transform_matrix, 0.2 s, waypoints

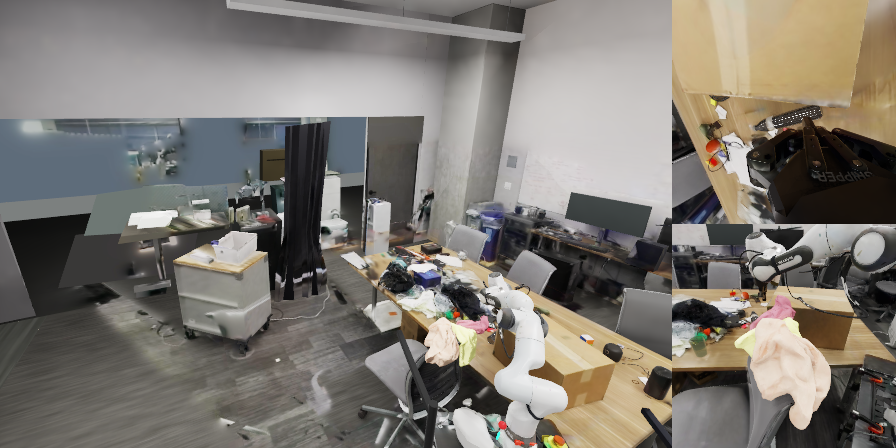R 807 -219 270, 14 -33 -93, -33 87 -36, 0. Camera -1091 672 1526, 94 10 -33, 11 -99 0
matrix: -0.932 -0.333 0.141 0.807 -0.362 0.871 -0.331 -0.219 -0.013 -0.360 -0.933 0.270; gripper: 0.000

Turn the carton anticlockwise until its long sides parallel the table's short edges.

matrix: -0.938 -0.304 0.168 0.815 -0.345 0.864 -0.366 -0.228 -0.034 -0.401 -0.915 0.223
